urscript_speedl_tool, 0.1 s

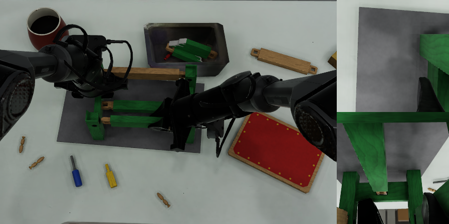R -25 868 357, -68 73 6, -8 1 -100, 14. L -152 887 441, 1 96 26, 100 -1 -3, 33. Camera 955, 0 92 40, 100 0 0

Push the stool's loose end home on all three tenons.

speedl(in_tool([0.000, 0.000, 0.000, 0.00, 0.00, 0.00]), a=5) # right
rq_move(255) # right
speedl(in_tool([0.000, 0.001, 0.015, 0.00, 0.00, 0.00]), a=5) # left
rq_move(167) # left
